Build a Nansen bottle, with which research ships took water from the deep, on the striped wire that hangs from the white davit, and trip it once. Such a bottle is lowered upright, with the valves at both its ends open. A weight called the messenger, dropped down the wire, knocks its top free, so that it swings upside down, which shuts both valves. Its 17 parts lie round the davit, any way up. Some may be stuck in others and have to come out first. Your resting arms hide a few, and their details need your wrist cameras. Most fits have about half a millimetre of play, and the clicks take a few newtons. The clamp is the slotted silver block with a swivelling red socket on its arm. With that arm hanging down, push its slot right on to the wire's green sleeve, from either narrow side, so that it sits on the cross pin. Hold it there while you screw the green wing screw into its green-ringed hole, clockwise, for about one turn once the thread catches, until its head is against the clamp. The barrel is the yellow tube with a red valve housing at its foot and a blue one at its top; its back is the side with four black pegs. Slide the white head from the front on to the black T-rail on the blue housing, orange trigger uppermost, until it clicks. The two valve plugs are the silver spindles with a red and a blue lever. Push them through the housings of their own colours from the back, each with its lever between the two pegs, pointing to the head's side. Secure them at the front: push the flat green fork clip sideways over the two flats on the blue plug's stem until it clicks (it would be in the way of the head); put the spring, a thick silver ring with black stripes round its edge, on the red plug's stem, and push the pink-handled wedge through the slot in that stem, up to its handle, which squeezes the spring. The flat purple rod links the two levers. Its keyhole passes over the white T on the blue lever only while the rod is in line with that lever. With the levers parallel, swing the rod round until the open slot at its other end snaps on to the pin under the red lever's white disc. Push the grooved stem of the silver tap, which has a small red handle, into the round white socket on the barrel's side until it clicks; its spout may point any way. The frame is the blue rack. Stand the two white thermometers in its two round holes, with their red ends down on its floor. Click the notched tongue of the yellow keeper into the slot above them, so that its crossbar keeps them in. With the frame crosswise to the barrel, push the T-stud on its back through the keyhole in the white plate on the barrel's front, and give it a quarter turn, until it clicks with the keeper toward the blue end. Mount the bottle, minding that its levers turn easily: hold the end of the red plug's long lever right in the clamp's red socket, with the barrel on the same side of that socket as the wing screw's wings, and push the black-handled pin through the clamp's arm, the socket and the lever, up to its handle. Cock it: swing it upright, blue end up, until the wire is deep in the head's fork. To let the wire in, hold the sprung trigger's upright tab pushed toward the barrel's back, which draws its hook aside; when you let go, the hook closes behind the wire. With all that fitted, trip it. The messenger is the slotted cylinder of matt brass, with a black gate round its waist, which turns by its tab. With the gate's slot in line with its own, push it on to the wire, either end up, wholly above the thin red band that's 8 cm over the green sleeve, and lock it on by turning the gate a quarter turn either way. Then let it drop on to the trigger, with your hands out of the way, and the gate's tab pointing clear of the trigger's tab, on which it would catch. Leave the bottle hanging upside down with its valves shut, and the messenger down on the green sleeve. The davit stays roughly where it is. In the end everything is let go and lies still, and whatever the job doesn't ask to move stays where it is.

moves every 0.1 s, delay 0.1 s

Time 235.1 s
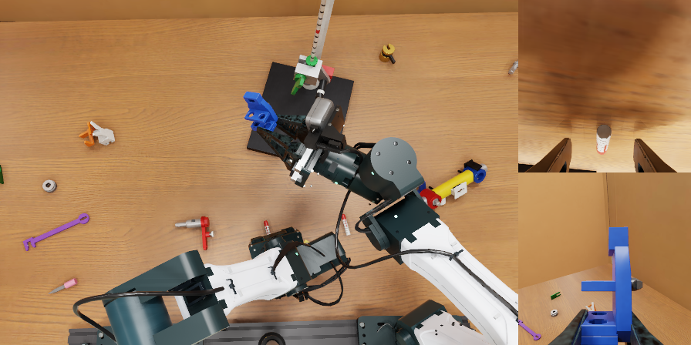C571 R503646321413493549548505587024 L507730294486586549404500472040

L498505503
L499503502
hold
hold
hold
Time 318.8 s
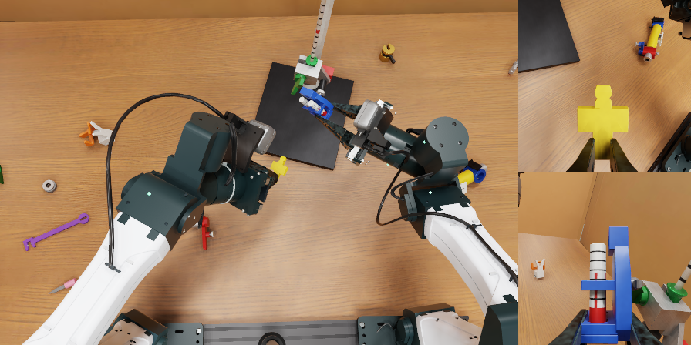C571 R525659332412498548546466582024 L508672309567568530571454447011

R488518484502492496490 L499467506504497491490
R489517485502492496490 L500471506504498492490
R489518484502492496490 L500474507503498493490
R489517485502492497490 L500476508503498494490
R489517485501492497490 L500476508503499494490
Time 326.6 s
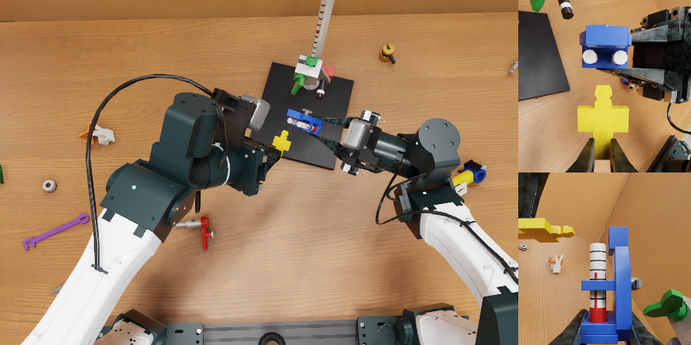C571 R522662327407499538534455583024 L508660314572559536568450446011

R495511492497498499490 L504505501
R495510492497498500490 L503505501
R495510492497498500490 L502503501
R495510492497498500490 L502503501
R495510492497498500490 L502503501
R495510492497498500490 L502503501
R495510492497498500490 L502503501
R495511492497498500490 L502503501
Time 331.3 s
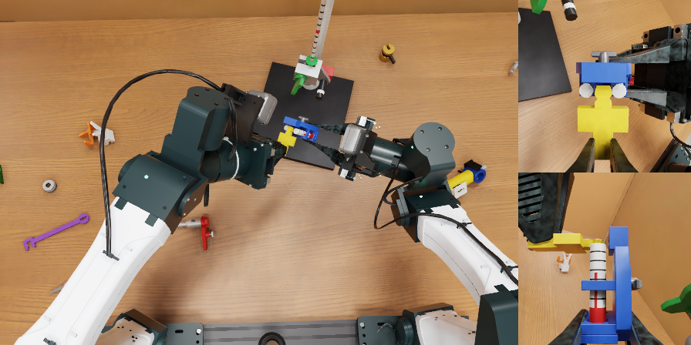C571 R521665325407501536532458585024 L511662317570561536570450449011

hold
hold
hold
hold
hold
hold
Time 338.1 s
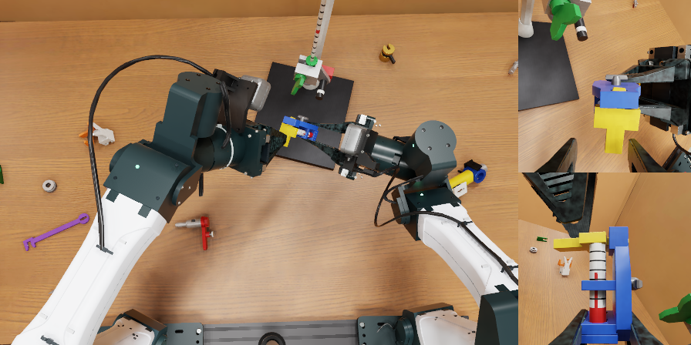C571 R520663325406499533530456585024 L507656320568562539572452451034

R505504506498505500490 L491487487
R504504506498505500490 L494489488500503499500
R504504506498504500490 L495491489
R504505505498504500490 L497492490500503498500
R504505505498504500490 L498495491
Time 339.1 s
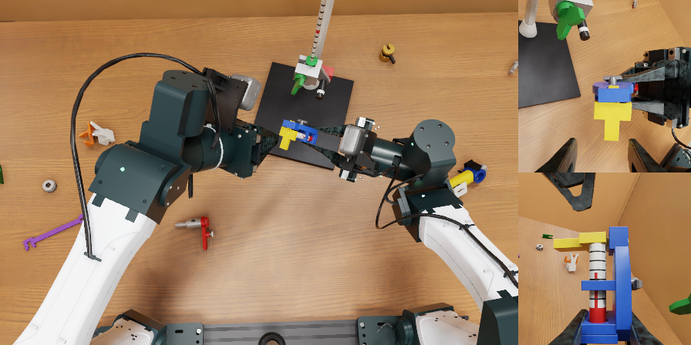C571 R521666324406504534529461587024 L505654319568562539572452450034

R532514512494520491490 L498497491
R537516510493521489490 L499497491
R539518507494522487490 L499498491499502499500
R541520504494521485490 L499498492
R541522501494520484490 L499499492
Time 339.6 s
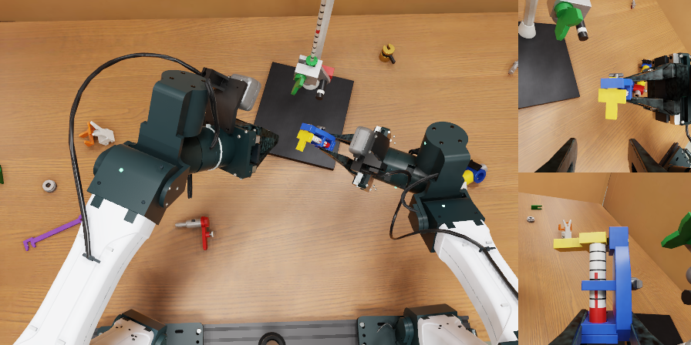C571 R531673323415524548541472587024 L505654319569561539572452450034

R541527503493519483490 L499499493
R541529504493517482490 L499499493
R532521507496513486490 L499499493
R530520510497511487490 L499499493
R530526511494511487490 L499499493
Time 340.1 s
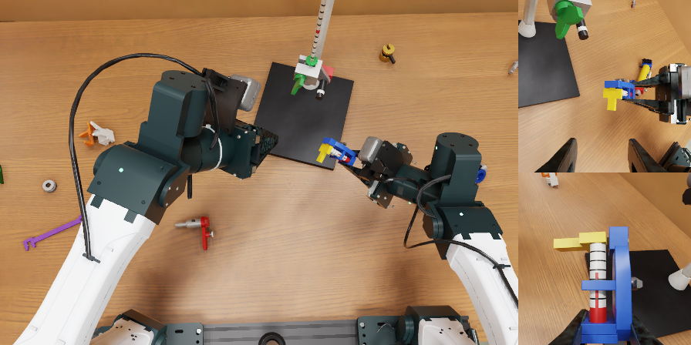C571 R541684321428544554548477584024 L505654319569561539572452450034

R531530512491511487490 L499499493
R533533513490510486490 L499499494
R535533514491510485490 L499501496
R534530513492508485490 L500502498
R534531509491507485490 L500503499
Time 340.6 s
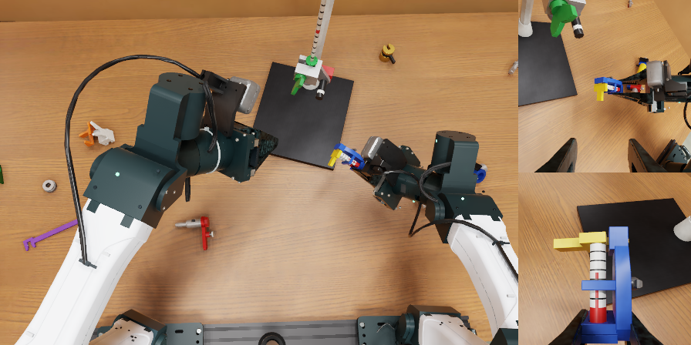C571 R549699323439562550552485584024 L505653317570561538571451449034

R535533508491507485490 L499503499
R534531506492506486490 L499503499
R533533503491505486490 L500503499
R531532502491504487490 L500503499
R528527501492504489490 L500503500
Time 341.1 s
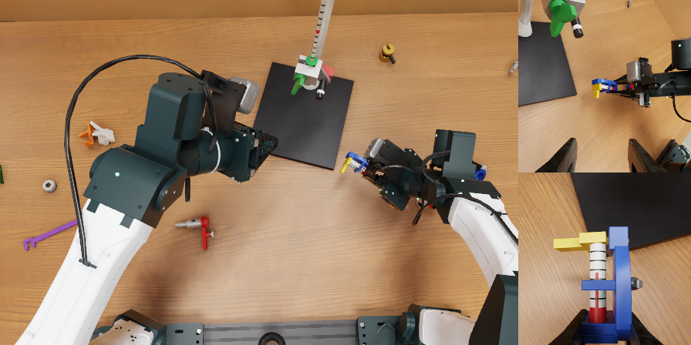C571 R557712324449575542553490584024 L505653317570561538571451449034

R523523498494503491490 L499504500
R520519497495503492490 L500504499
R517518496496503493490 L500503499
R516518496496503494490 L500504499
R515517495496503495490 L500504499
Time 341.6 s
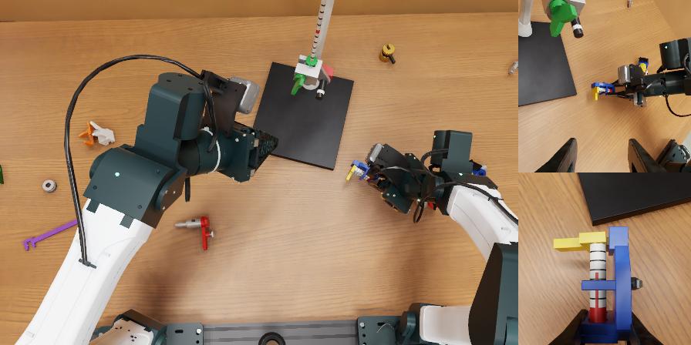C571 R561719323453580537553491585024 L505653317570561538571451449034

R514517492495503495490 L500504499
R513514493496503495490 L500504500
R513513496497503495490 L500504500
R513514498498503496490 L500504500
R512513497497503496490 L500504499
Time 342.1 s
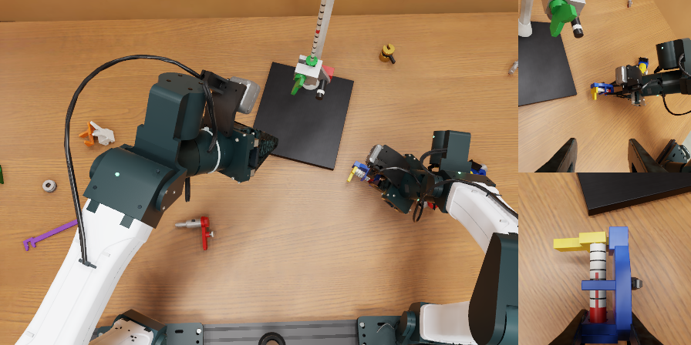C571 R562721324455581537552491585024 L505653317570561538571451449034

R512511497497504496490 L500504500
R511509498498504496490 L500504500
R511508498498503497490 L500504500
R510508496497503497490 L500504500
R510508495497503497490 L500504500
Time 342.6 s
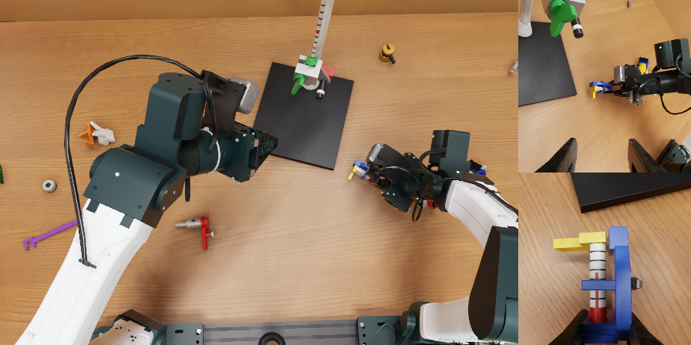C571 R562722324455581537552490585024 L505653317570561538571451449034

R510507496498503497490 L500504500
R510507496498503497490 L500504500
R510507496498503497490 L500503500
R510507495497503497490
R510507495497503497490
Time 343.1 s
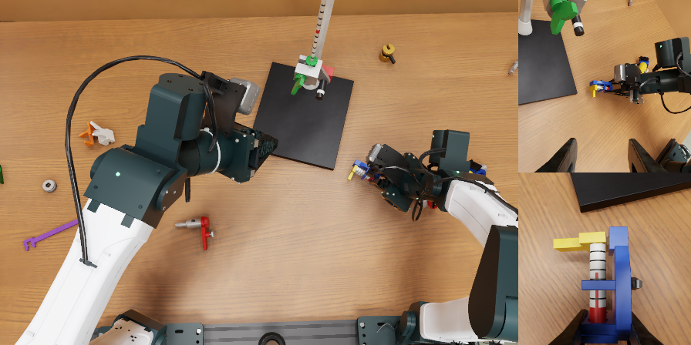C571 R563722324456581537553490584024 L505653317570561538571451449034

R509507495497503497490
R507506495497503498490
R507506495497503498490
R507506495497503498490
R507506495498502498490
R507506495498502498490
R507506495497503498490
R506506495497503498490
R506506495497502498490
R506506495498502498490
R506506495498502498490
R506506495497502498490
R506506495497502498490
R506505495498502498490
R506505495498502498490
R506505495498502498490
R506505495497502498490
R506505495497502498490
R506505496498502499490
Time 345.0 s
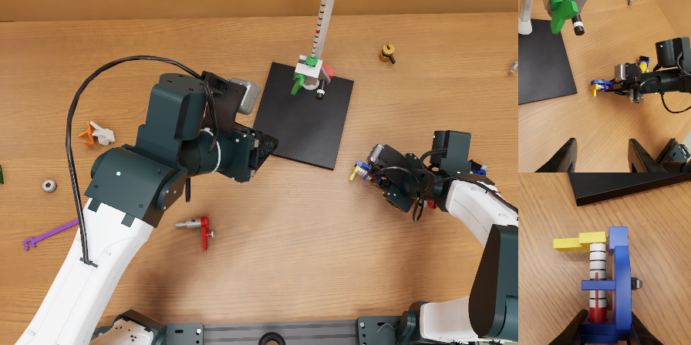C571 R564723324457582537553489584024 L505654317569561538571451449034

R505504496498502499490
R504504495498502499490
R504504495
R504504496
R504503497
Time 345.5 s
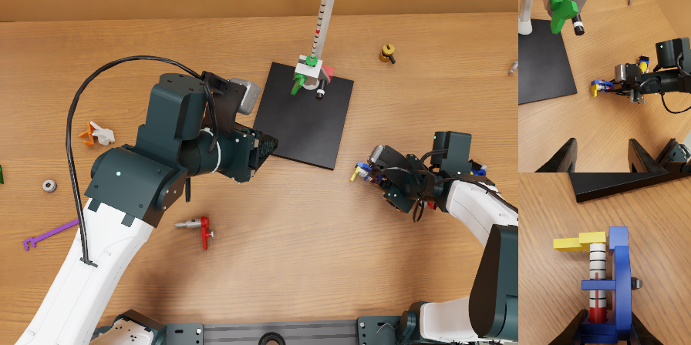C571 R564723324457582537554490584024 L505654317569561538571451449034

R504503497
R504503497
R504503497
R503503497
R502502498
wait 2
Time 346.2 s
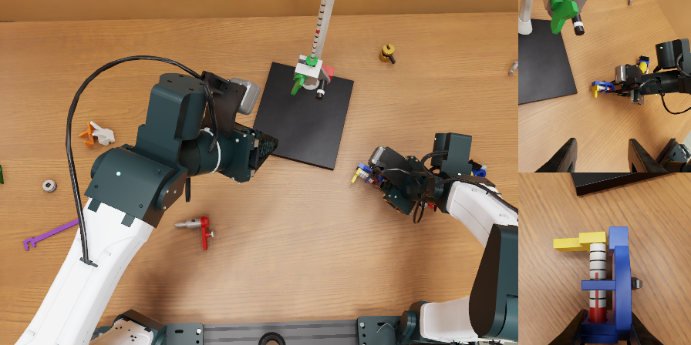C571 R565724323458583537554490584024 L505654317569561538571451449034

hold
R501501500
R500502500
R500503500
R500505500
R500505500
R500505499
R500503500
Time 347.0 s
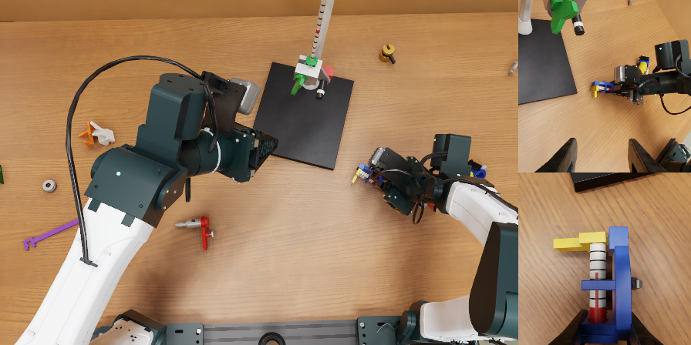C571 R565725323459583537554490583024 L505654317569561538571451449034

R500502500
R500502500
hold
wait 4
R500502500
R500502500
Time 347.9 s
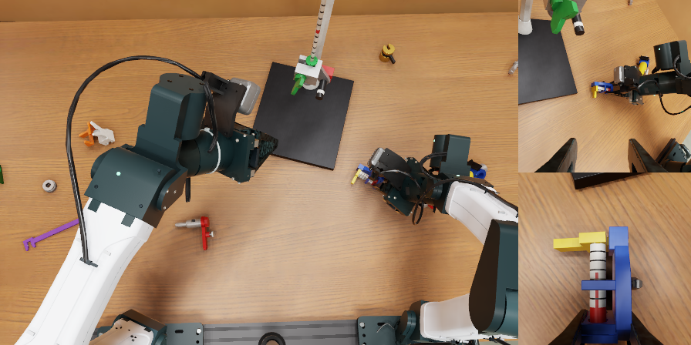C571 R565726323459583537554490583024 L505654317569561538571451449034

hold
hold
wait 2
R500500500500500500524
R500500500500500500524
R500500500500500500519
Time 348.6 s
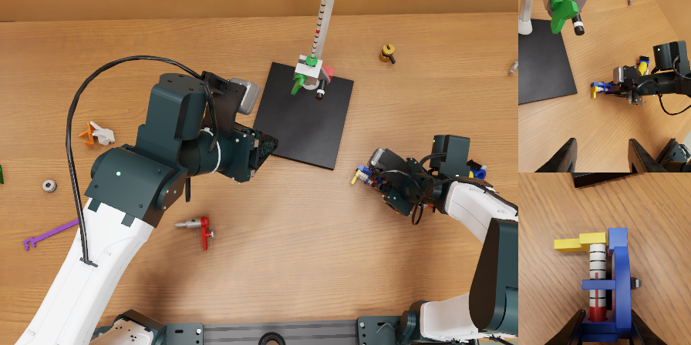C571 R565726323459583537554490583047 L505654317569561538571451449034

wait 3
R500494502501500500500
R501488504502500500500
R502483506503499501500
R503478509505499501500
R505474510506499500500
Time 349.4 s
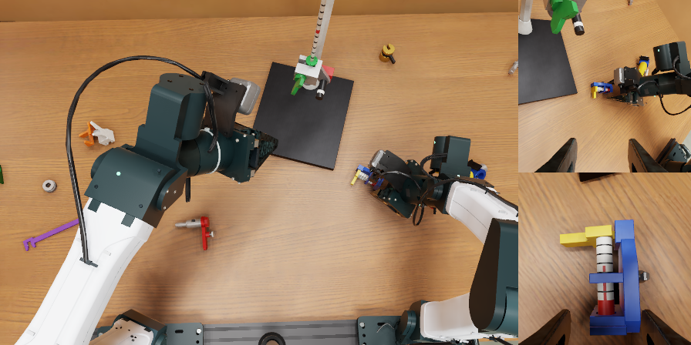C571 R566726322458584535555493583047 L505654317569561538571451449034

R505473507506499500500
R506473505505499500500
R507474504505499501500
R510473506503503502500
R511473508501506504500
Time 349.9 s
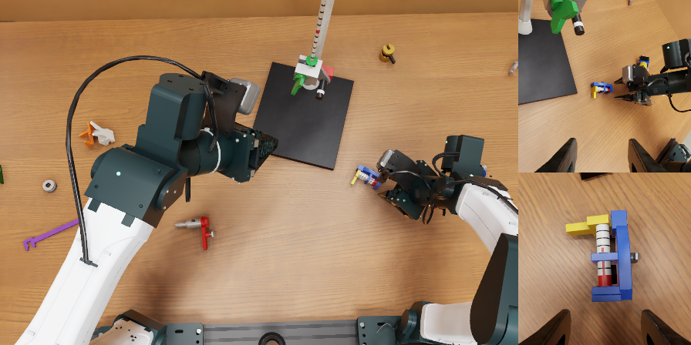C571 R569721319459585534557495582047 L505654317569561538571451449034

R513476510498509506500
R515480510496512508500
R517480511494516510500
R517480510492518511500
R518478511492519512500
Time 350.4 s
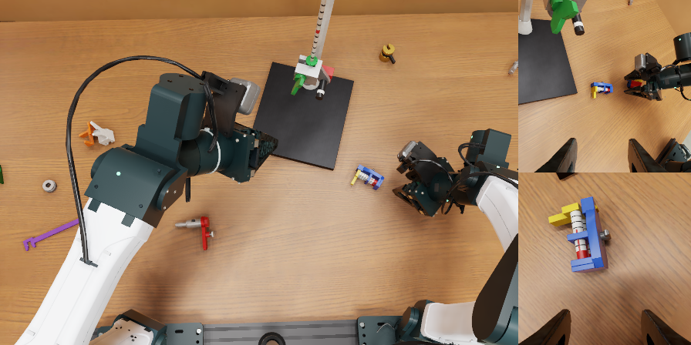C571 R576716320457584532570508571047 L505654317569561538571451449034

R518477512492520512500
R519477511492520513500
R518477510492520513500
R519477509492521513495
R519477508492521513495
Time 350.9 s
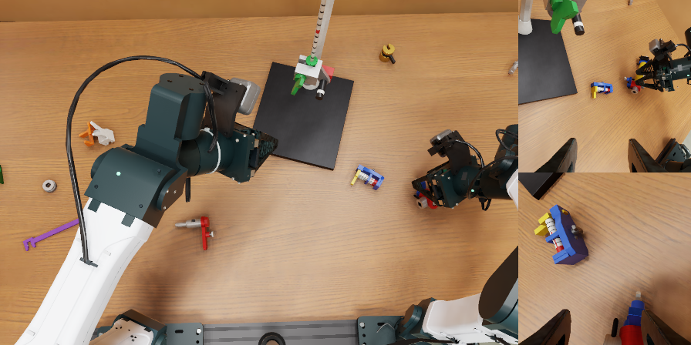C571 R585710321454583532583528547045 L505654317569561538571451449034

R519477507492521513500
R519477507492521513500
R519478507492520513500
R520480506492520513500
R521484506492521513500
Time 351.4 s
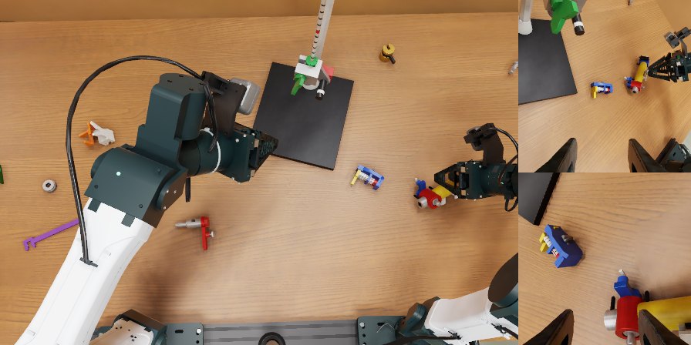C571 R594705320450580533586547518043 L505654317569561538571451449034

R521487505492521513500
R521489504492521514500
R521490504492521514500
R521491504493521514500
R522491503493520514500
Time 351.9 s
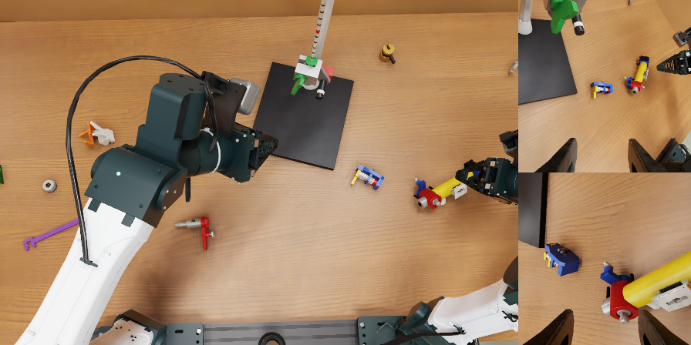C571 R603704319446576537578561487043 L505654317569561538571451449034

R522491502493520515500
R523491503493520514500
R523491502493520514500
R523491501493520515500
R523493501493520515500
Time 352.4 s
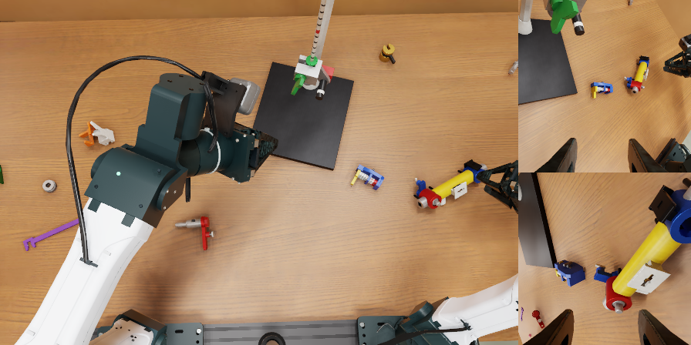C571 R613704316443571542559571460043 L505654317569561538571451449034

R522494501494519514500
R515493503496514510500
R511496504497512508500
R508499506498510507500
R508502505498509507500
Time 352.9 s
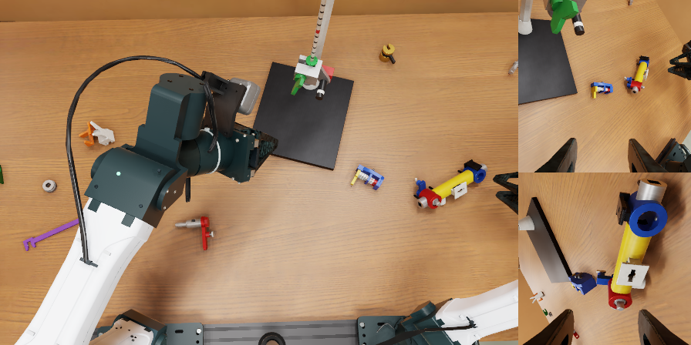C571 R618705314442567547540573445043 L505654317569561538571451449034

R506501505499507505500
R504501505499506504500
R502502505499505505500
R500503504499505506500
R499503505500503504500
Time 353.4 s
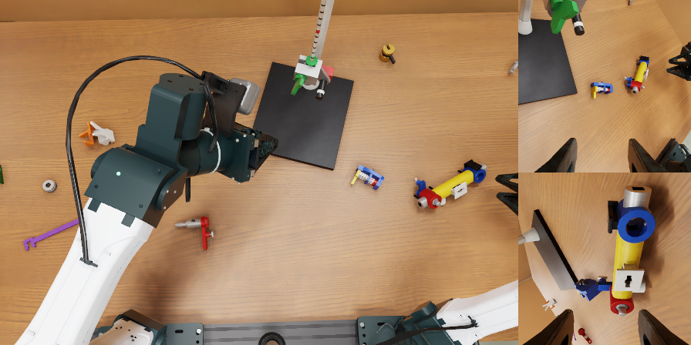C571 R620707315442565549533573441043 L505654317569561538571451449034

R497501507501502502500
R497500506
R496499505
R496498504
R496498504
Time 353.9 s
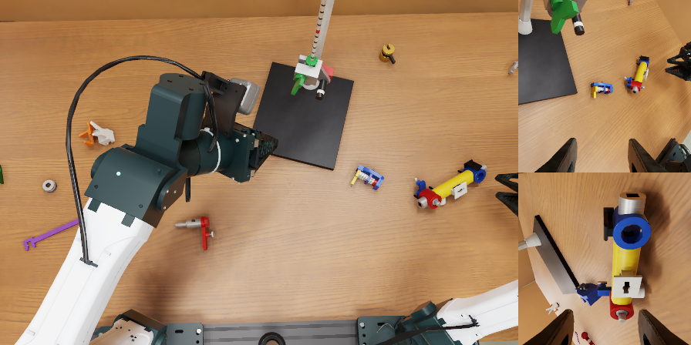C571 R620708316443565550531574440043 L505654317569561538571451449034

R496498504
R496498504
R496498504
R496498504
R496498503
R496498503
R497498503
R497498503
R497498503
R497498503
R497498503
R497499503
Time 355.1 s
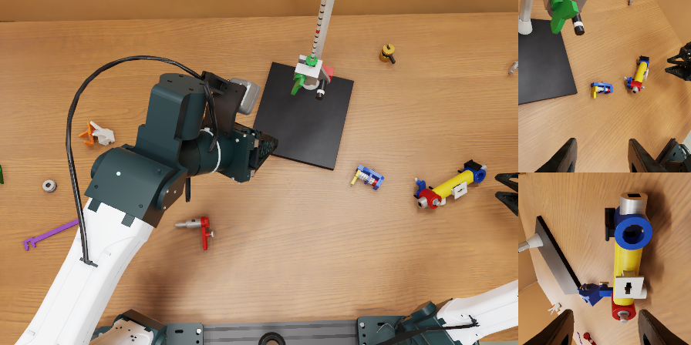C571 R620708316443564551530574440043 L505654317569561538571451449034

R498499503
R498499502
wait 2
R499504501
R500508501
R498514502
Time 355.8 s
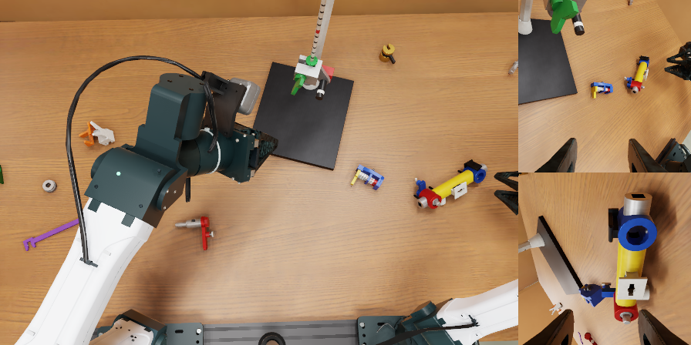C571 R620708317443564551530575441043 L505654317569561538571451449034

R496518503
R493520503
R492518503
R493515502
R494512502
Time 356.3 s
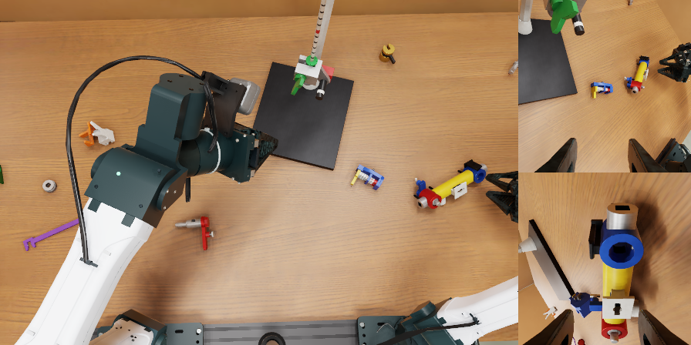C571 R619715318443564551531575441043 L505654317569561538571451449034

R495510502499499501500
R495510502
R495510502
R496507501
R495506501
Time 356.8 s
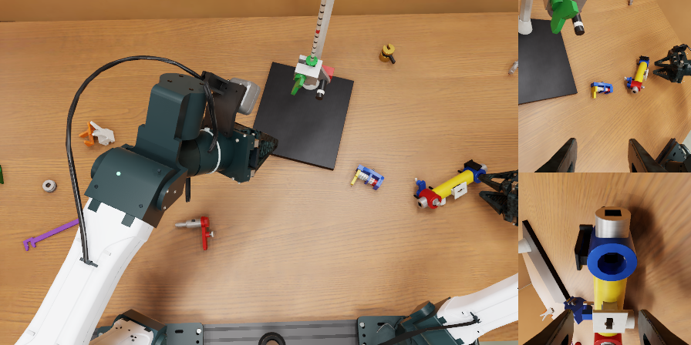C571 R617719319443564551532574441043 L505654317569561538571451449034

R495506502
R495505502
R497503501
R498502500
R498502499
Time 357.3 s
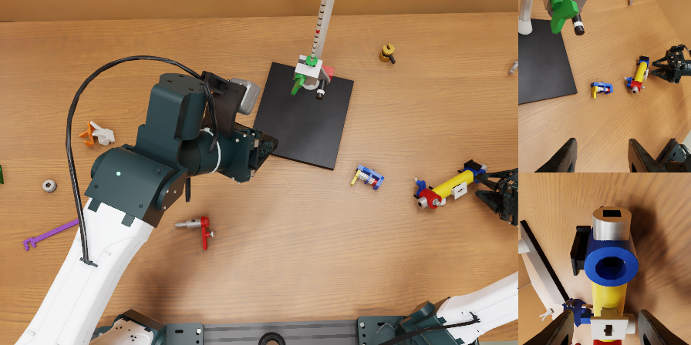C571 R616719320443564551531574441043 L505654317569561538571451449034

R498502499
R499502500
hold
hold
hold
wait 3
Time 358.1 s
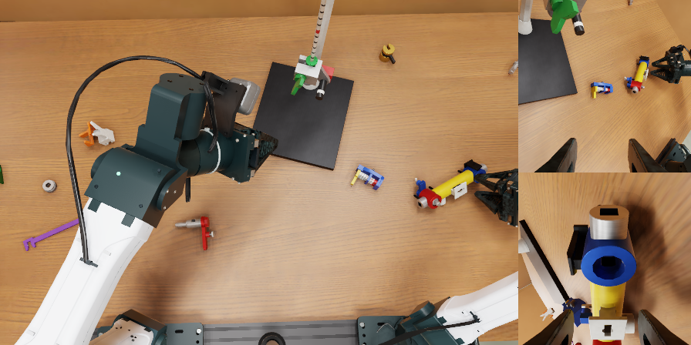C571 R616720320442564550531574441043 L505654317569561538571451449034

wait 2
R499502502
R497504503
R493507505
R490509505
R491508503
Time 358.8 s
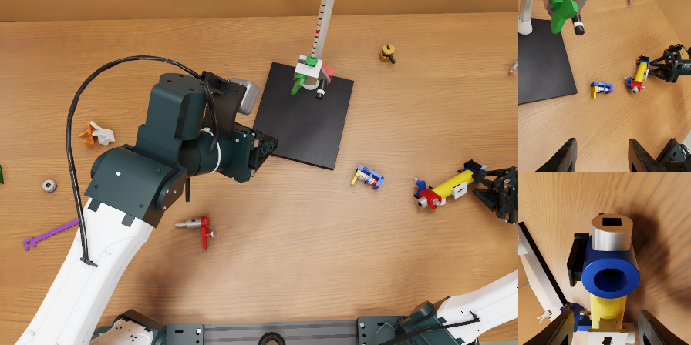C571 R615722322443565551533575442043 L505654317569561538571451449034

R492507502498501502500
R493507502
R492507502
R492507502
R494505501
